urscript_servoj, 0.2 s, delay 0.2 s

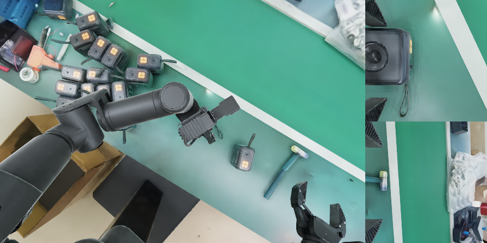R joints -25 -89 64 -133 -81 -5 -37, 439 -298 184, 81 11 -58, 14 -99 0, 108. L joints -20 21 -33 -97 114 71 89, 353 85 27, 15 -7 -99, -24 -97 3, 108. Camera 296 127 749, 1 2 -100, 69 -72 -1
servoj([-0.4297, -1.5595, 1.1236, -2.3166, -1.4099, -0.0800, -0.6519]) # right
rq_move(0) # right
servoj([-0.3567, 0.3695, -0.5828, -1.6857, 1.9910, 1.2459, 1.5550]) # left
rq_move(0) # left

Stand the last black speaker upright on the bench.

servoj([-0.7886, 0.4287, -1.0717, -1.3391, 2.4397, 1.0949, 1.5706]) # left
